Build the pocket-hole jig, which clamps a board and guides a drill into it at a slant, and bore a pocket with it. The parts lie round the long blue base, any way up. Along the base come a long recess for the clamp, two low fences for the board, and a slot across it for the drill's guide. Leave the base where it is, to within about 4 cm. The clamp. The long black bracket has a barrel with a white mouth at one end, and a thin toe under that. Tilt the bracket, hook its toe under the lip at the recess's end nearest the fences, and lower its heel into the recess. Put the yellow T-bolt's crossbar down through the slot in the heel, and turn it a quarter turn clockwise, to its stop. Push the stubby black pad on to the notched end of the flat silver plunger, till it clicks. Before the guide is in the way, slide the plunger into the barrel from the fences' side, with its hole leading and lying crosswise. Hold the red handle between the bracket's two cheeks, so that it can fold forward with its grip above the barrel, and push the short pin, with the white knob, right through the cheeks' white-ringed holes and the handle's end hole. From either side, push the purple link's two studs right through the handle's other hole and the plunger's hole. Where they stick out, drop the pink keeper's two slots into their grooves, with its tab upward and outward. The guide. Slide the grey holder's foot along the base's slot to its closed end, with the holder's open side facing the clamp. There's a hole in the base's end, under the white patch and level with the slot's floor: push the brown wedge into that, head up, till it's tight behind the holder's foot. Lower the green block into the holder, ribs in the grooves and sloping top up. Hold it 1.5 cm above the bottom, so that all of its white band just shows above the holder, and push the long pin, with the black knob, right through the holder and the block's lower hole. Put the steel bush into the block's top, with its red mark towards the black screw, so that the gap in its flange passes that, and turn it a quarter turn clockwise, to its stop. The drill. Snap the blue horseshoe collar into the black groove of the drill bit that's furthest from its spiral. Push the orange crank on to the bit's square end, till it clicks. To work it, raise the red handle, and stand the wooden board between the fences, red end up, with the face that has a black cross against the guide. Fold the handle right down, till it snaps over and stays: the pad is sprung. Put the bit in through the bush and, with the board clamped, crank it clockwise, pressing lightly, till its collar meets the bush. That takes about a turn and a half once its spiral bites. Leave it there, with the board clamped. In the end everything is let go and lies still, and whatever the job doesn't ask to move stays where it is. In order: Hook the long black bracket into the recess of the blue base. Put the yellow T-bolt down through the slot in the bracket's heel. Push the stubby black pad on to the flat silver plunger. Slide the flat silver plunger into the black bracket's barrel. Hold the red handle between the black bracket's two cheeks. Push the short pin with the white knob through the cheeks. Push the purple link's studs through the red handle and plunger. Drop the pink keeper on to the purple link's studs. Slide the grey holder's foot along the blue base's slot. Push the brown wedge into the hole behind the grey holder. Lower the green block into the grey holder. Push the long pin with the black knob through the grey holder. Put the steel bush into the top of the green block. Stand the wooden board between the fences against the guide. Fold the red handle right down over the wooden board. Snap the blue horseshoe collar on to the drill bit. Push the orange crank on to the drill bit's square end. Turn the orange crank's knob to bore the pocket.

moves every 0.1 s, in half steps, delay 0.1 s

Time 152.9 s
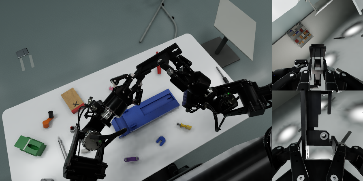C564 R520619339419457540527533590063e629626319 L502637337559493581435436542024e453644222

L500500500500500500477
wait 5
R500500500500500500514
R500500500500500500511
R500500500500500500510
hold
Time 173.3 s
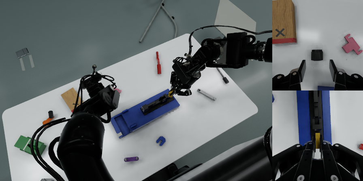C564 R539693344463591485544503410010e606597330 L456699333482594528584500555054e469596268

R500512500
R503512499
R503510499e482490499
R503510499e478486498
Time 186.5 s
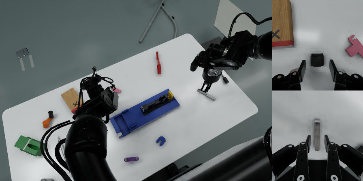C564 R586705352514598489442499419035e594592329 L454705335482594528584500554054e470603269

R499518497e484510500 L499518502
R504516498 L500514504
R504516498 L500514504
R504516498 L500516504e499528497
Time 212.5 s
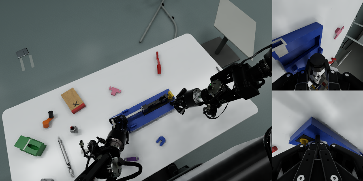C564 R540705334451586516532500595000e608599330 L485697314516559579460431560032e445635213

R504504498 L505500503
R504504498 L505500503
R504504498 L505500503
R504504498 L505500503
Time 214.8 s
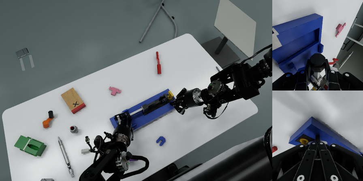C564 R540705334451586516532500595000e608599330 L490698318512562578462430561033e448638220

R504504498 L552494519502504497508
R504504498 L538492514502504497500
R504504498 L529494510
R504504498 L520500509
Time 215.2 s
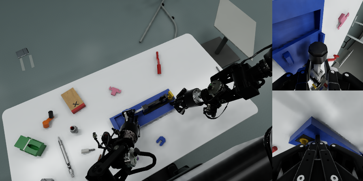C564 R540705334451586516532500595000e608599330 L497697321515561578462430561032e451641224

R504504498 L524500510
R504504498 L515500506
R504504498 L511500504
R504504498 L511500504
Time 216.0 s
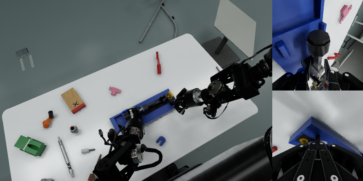C564 R540705334451586516532500595000e608599330 L503697324515561578462430561032e454643227

R504504498 L504500500
R504504498
R504504498
R504504498
R504504498
R504504498
R504504498
R504504498
R504504498
R504504498
R504504498
R504504498
R504504498 L500500500500500500523
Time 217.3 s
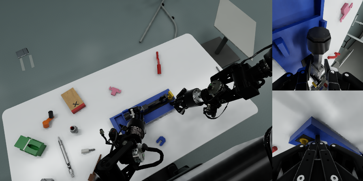C564 R540705334451586516532500595000e608599330 L503697324515561578462430561032e454643228

R504504498 L500500500500500500523
R504504498 L500500500500500500515
R504504498
R504504498
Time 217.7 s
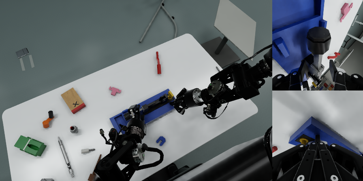C564 R540705334451586516532500595000e608599330 L503697324515561578462430561053e454643227

R504504498
R504504498
R504504498 L482502492
R504504498 L463502480500502500500
R504504498 L452504479501502503500
R504504498 L458504480
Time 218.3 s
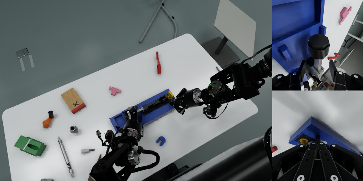C564 R540705334451586516532500595000e608599330 L498698321516560578464430562053e451641224

R504504498 L467502485
R504504498 L481500493
R504504498 L484500495499502502500
R504504498 L486500492
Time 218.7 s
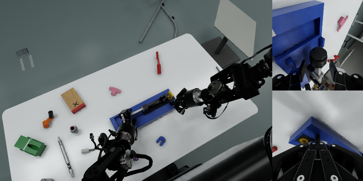C564 R540705334451586516532500595000e608599330 L494698319516561578465430562053e448639221

R504504498 L481498493
R504504498 L485498494
R504504498 L485500494
R504504498 L485500494502500501500
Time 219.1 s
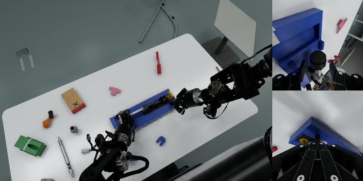C564 R540705334451586516532500595000e608599330 L491698317517561577466430563053e447637219

R504504498 L487500495
R504504498 L492500498
R504504498
R504504498
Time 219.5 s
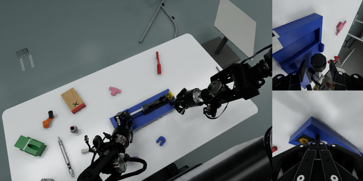C564 R540705334451586516532500595000e608599330 L489698317516561578466429562053e446636218

R504504498
R504504498
R504504498
R504504498
R504504498
R504504498
R504504498
R504504498
R504504498
R504504498
R504504498 L500500500500500500460
R504504498 L500500500500500500460
R504504498 L500500500500500500460
R504504498 L500500500500500500469
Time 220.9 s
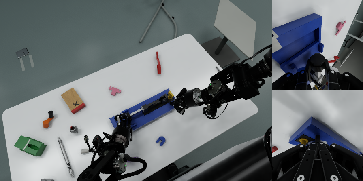C564 R540705334451586516532500595000e608599330 L489698317516560578466429562032e446636218

R504504498 L500500500500500500469
R504504498 L500500500500500500469
R504504498
R504504498
R504504498
R504504498
R504504498
R504504498
R504504498
R504504498
R504504498
R504504498
R504504498
R504504498
R504504498
R504504498 L501498498497496505490
R504504498 L502496497495490509490
R504504498 L509494501496492507490
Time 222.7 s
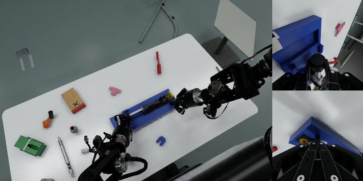C564 R540705334451586516532500595000e608599330 L488698316511563577466429562032e447637219

R504504498 L514494504497494505490
R504504498 L517494507
R504504498 L520496509
R504504498 L518496508
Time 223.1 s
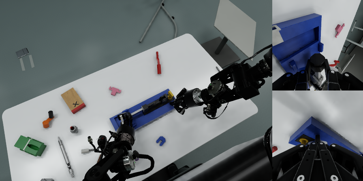C564 R540705334451586516532500595000e608599330 L491697317507564577466430562032e449639222

R504504498 L515498506
R504504498 L514500508
R504504498 L515500509
R504504498 L510500506
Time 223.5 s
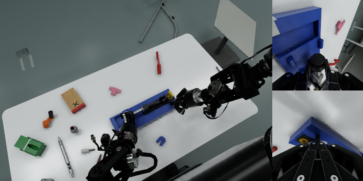C564 R540705334451586516532500595000e608599330 L494697319507564577466430562032e450640223

R504504498 L505498503
R504504498
R504504498 Le505508496
R504504498 Le505508496
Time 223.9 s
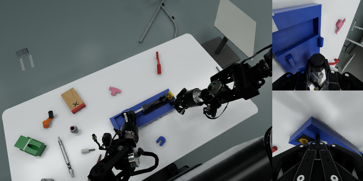C564 R540705334451586516532500595000e608599330 L494697319507564577466429562032e451640224

R504504498
R504504498
R504504498
R504504498
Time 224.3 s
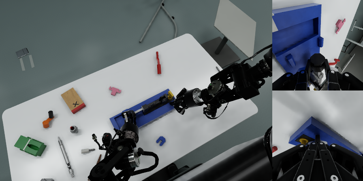C564 R540705334451586516532500595000e608599330 L494697319507564577466429562032e451641224

R504504498
R504504498
R504504498
R504504498
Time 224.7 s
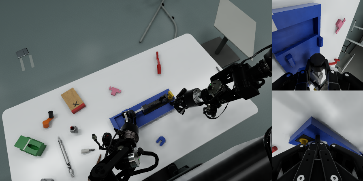C564 R540705334451586516532500595000e608599330 L494697319507564577466429562032e452641224

R504504498
R504504498 L510500506
R504504498 L523500512
R504504498 L529500515
R504504498 L524500514
R504504498 L517500510
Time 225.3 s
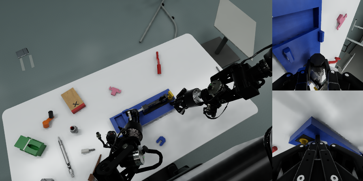C564 R540705334451586516532500595000e608599330 L499697321508564577466429562032e455644225

R504504498 L515502506e537538485
R504504498 L515502506e534530490
R504504498 L517502507
R504504498 L511500504
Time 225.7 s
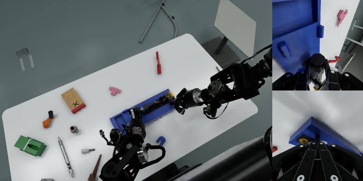C564 R540705334451586516532500595000e608599330 L502697323507564577466429562032e460649224

R504504498 L509500505
R504504498 L509500505
R504504498 L507500504e515512498
R504504498
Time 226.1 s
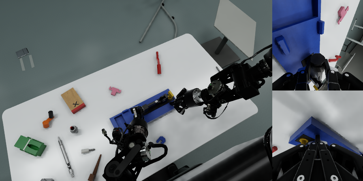C564 R540705334451586516532500595000e608599330 L503697324507564577466429562032e462651225

R504504498
R504504498
R504504498
R504504498
R504504498
R504504498
R504504498
R504504498
R504504498
R504504498
R504504498
R504504498 L500500500500500500514
R504504498 L500500500500500500511
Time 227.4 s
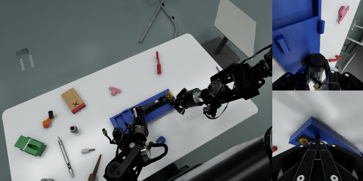C564 R540705334451586516532500595000e608599330 L503697324507564577466429562032e463651224

R504504498 L500500500500500500509
R504504498
R504504498
R504504498
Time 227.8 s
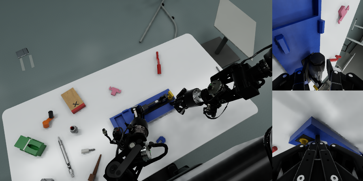C564 R540705334451586516532500595000e608599330 L503697324507564577466429562041e464652223

R504504498 L498490487
R504504498 L497478473
R504504498 L498476464
R504504498 L497478461
R504504498 L498488476
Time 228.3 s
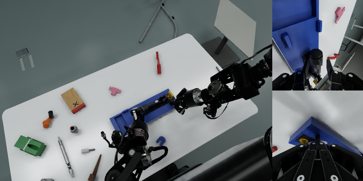C564 R540705334451586516532500595000e608599330 L503691318507563577466429562041e465654218

R504504498 L499498490
R504504498
R504504498
R504504498
R504504498
R504504498
R504504498
R504504498
R504504498
R504504498
R504504498
R504504498
R513486494 L529492498496508495500
R521470492 L560484496493516491500
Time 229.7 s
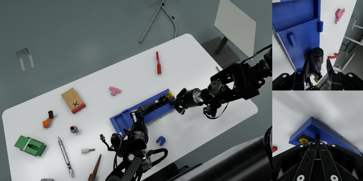C564 R541704333452586515531501595000e609597330 L504692316509565575466431564041e466654217

R523458497 L570474500494518490500
R522446506507494500500 L564482505493522491500
R523432512514488496500 L560486512495526492500
R516442512512490495500 L543488514498520496500
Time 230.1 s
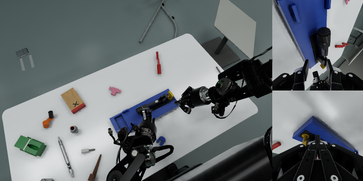C564 R546694332452586517527496596000e614591328 L518688316525568569473437572041e465653224

R510458518518486497530 L541494510494524499500e474468552
R511466525525480494530e518478490 L547500507489532498500e468458562
R510472529528478491522 L537500508490534501500
R505474531527478493505 L538502499489534498500
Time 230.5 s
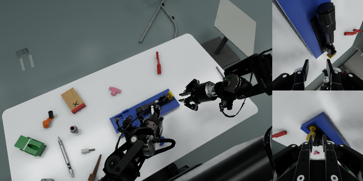C564 R548687336454585524513480597029e617584326 L528689317540572557487443581041e462647233

R506482529526478492500 L530506492487532499500
R506486529527478493500 L523506488486532501500
R504490528527476493500 L512506484485532502500
R505494526527476490500 L502508478485530502500
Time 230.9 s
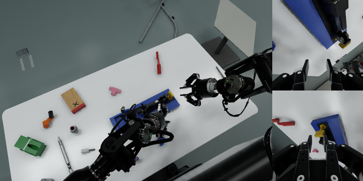C564 R550685342453582532495462592029e617582325 L535690312554576536506454588041e457635244

R503496530527476490500 L480512472481528505500
R501496531528476491500 L466514463477526507500e481398547
R502498529525480494500 L443514471480518509500
R500500523520484493500 L431512475484512511500
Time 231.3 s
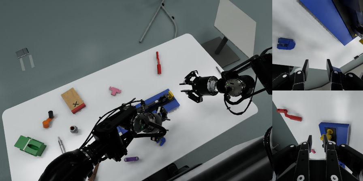C564 R550684347452579539477446581029e614582326 L530693304557581513523469592041e453619252

R501500522517486494500 L435514476484508511500e497424521
R499500521517484494500e503510502 L435510480487506511500
R501502522519484495500e505514503 L430510482487502511500
R501502522516486496500 L426510479487500511500
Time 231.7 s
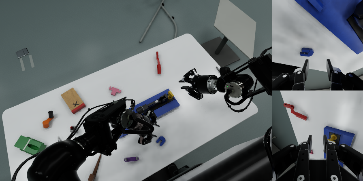C564 R550685352450575544466437570029e613583326 L517696297552585501529482594041e453606255

R501502522517486494500 L427508482488498512500
R498504522519486495500 L426506484491496511500
R498504522519484495500 L427506482491496511500
R499506521517484494500e505516503 L427504482491494511500e510456506
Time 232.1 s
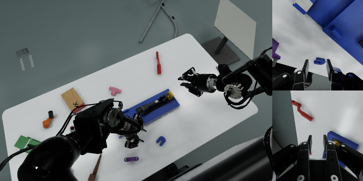C564 R550685356448571548456430557029e612585327 L503698292546588494528492596041e453597256

R498506522517484494500e510520503 L426500484493494512500e510458506
R500506523517486494500 L425500486493494512500
R499504525517486494500 L428498485493492512500
R497506524517486494500 L426498484493490512500e510470503
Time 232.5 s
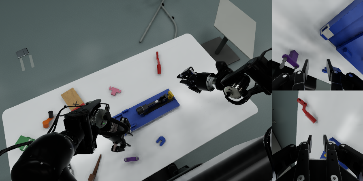C564 R549687360445567550447426542029e612588328 L488699288540591490523500597041e454591257

R496506523519484495500e505522503 L428496485493490512500e515470506
R496508523519484495500e510524503 L425496486495492513500
R498508527517488494500 L429496483495490513500
R495508527517486494500 L429494483496488511500
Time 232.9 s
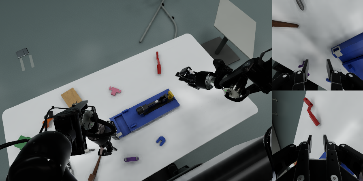C564 R549688365443563552440424525029e611592329 L474699284533594488515507599041e455586256

R492508525517484494500 L428492485497488512500
R495510525517484494500e505526503 L426492484497488512500
R492510525519484495500e511530502 L428492485497486512500e504484498
R495512532519486495500 L427492494503482511500
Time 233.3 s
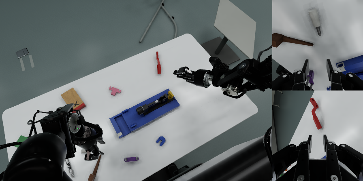C564 R547690370439558553435425507029e609596329 L459698279526596488506511599041e454583254

R490514533519484495500 L426492503510478511500
R486512527517484494500 L432492504511480509500
R484518530518484492500 L432502501511478509500e493498491
R480520534520482493500e498544499 L433512502511478509500e495506497
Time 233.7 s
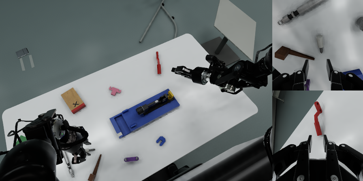C564 R545693376435554553431428490029e608602330 L446697280522598499490504599041e452582252

R483518529516484496500e505544499 L444514497507484509500
R486516531510492499500 L473508498505492503500
R479516527508494498500 L491502499
R476512521507494500500
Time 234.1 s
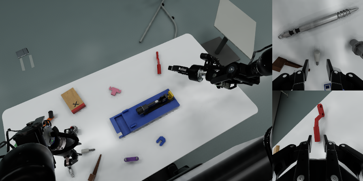C564 R541698382432551553431432477029e606609329 L439699280518598503483500598041e451583251

R480510514504496500500 Le514498515
R484508511503496499500e502524497 Le517498519
R487506511e507522497
R494504515503500502500
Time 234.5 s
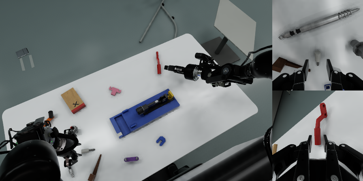C564 R538700384431551551431433474029e604613329 L439699280518598503483500599041e452583252

R493504512
R488506509503498499500
R488504509
R493502503 Le512500514
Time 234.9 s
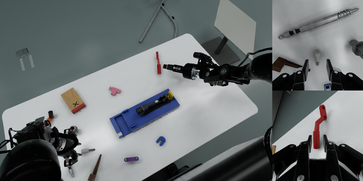C564 R537701387431550552431434472029e603616328 L439699280518598503483500598041e453583253

Le512500512
hold
hold
hold
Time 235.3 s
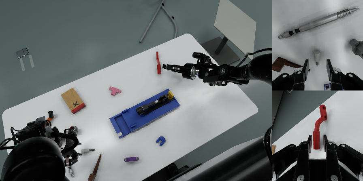C564 R536701387431550552431433472029e603616328 L439699280518598503483500599041e454583254

hold
hold
hold
hold
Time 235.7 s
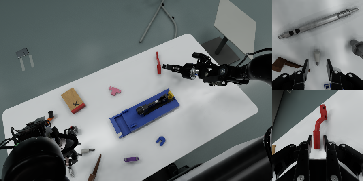C564 R536701386431550552431433472029e602617328 L439699280518598503483500598041e454584254

hold
R487506511 L505518499
R477514519 L508532498500498500500
R474516517 L509538493
R483514509 L505526496
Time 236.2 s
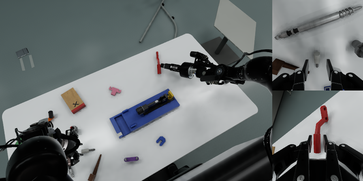C564 R533703389431550552431434471029e600620327 L440704280518598504482499598041e454586255

R486510508 L504522498
R486510508 L504520500
R487510506 L505518499
R490510506e494524490 L504516498
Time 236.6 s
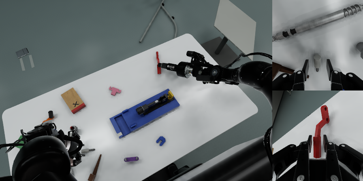C564 R530705391431550552431434471029e597624325 L440707280518598504482499598041e454589257

R490510506 L503518499e509516512
R489508507 L503518499e511518513
R490506506 L502514497
R495504501 L500508496
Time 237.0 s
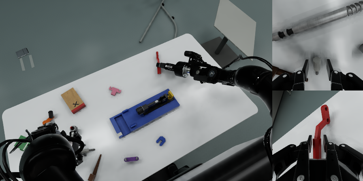C564 R528706393431550552431434471029e595627324 L441710280518598504482499598041e455592258

L499504497
hold
hold
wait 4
R500500500502500501471 L500500500498500499460
